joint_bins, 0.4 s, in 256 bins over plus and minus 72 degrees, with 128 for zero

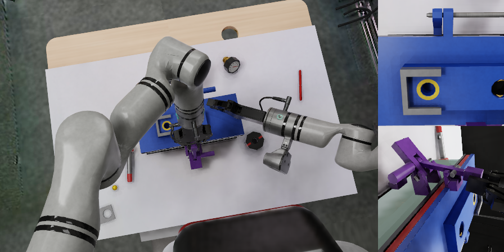R joints 23 91 -161 -63 -153 33 100, 346 -61 147, 49 78 -39, 12 39 91, 19. L joints -86 -120 137 25 -89 -81 -45, 264 5 133, -28 -1 -96, 1 -100 0, 16. Camera 155 35 984, 18 -3 -98, -17 -98 0

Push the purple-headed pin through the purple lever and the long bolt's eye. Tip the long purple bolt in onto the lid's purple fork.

128 128 128 128 128 128 128 71 124 124 126 115 126 128 136 45
